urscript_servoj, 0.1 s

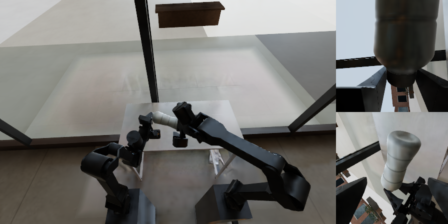R joints 45 77 66 -35 14 131, 296 -11 276, 65 32 -69, -75 15 -64, 86. L joints -20 99 20 83 -1 97, 385 117 223, 95 -32 8, 12 9 -99, 34. Camera -95 23 845, 63 0 -78, -4 -100 -3
servoj([0.7807, 1.3406, 1.1556, -0.6027, 0.2378, 2.2860]) # right
rq_move(0) # right
servoj([-0.3454, 1.7241, 0.3522, 1.4511, -0.0188, 1.7005]) # left
rq_move(153) # left

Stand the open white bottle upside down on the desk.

servoj([0.7830, 1.3467, 1.1548, -0.5936, 0.2458, 2.3014]) # right
servoj([-0.3290, 1.7288, 0.3449, 1.4679, -0.0136, 1.6745]) # left
rq_move(184) # left
